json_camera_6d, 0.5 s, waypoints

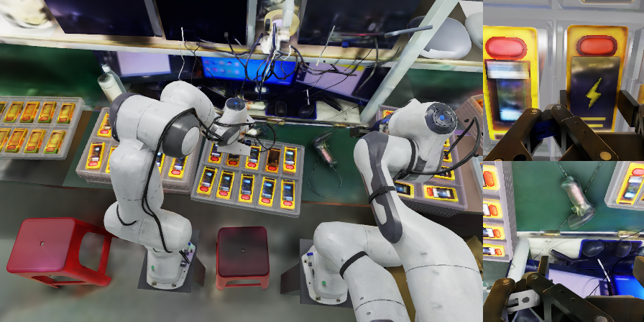R 415 -83 911, 1 2 100, -100 -6 1, 88. L -30 -43 1277, -2 47 88, -99 -13 5, 58. Camera 1152, 2 -47 -88
{"right": {"position": [0.415, -0.083, 0.911], "rotation": [-0.063, 0.998, -0.016, -0.998, -0.063, 0.015], "gripper": 0.088}, "left": {"position": [-0.030, -0.043, 1.277], "rotation": [-0.137, 0.874, -0.466, -0.990, -0.131, 0.046], "gripper": 0.058}}

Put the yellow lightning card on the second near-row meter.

{"right": {"position": [0.415, -0.083, 0.911], "rotation": [-0.063, 0.998, -0.016, -0.998, -0.063, 0.015], "gripper": 0.088}, "left": {"position": [-0.029, -0.046, 1.277], "rotation": [-0.136, 0.877, -0.461, -0.990, -0.130, 0.046], "gripper": 0.052}}
